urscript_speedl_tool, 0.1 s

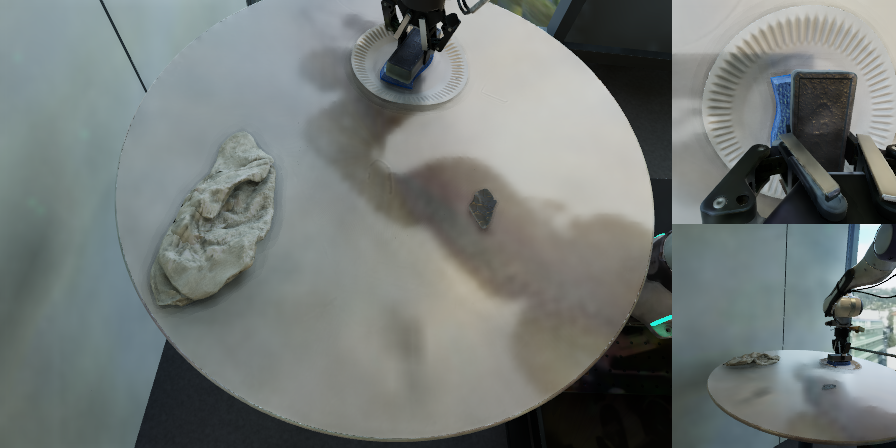R 146 653 684, 1 100 -2, 85 -2 -53, 48. Camera 697, 0 89 45, 100 0 0

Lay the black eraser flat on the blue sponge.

speedl(in_tool([0.002, -0.005, -0.003, 0.00, 0.00, 0.00]), a=5)
rq_move(234)
